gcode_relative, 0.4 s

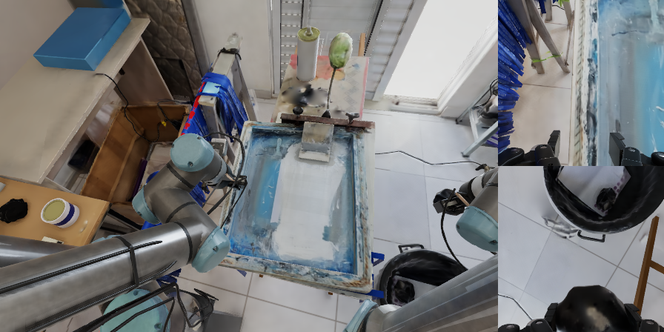R 485 -401 -4, 22 -4 -97, -45 88 -14, 68. L 388 239 71, 26 1 -97, 6 -100 0, 53. Camera 75 0 752, 48 24 -84, 25 -96 -13

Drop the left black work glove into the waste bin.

T1 G91 G1 X-109.3 Y-36.2 Z-37.8 A0.6 B5.9 C-1.9 S27.5
T2 G91 G1 X0.0 Y0.0 Z0.0 A0.0 B0.0 C0.0 S52.9
